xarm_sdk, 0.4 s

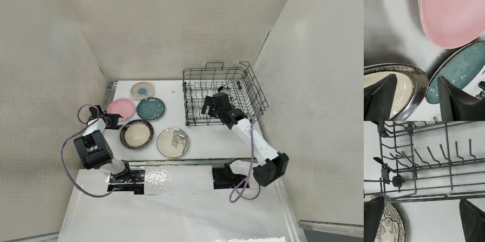R 312 -189 236, 78 7 -62, -10 -97 -23, 82. L 340 383 82, 56 -3 -83, 83 -6 56, 46. Camera -182 2 952, 51 -3 -86, -3 -100 2
right.set_servo_cartesian([311.9, -188.9, 235.7, -159.7, -48.2, -21.2])
right.set_gripper_position(850)
left.set_servo_cartesian([340.5, 383.2, 82.0, 146.2, -0.7, 86.1])
left.set_gripper_position(477)

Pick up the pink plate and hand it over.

left.set_servo_cartesian([353.1, 406.3, 82.0, 146.0, -0.2, 93.1])
left.set_gripper_position(478)
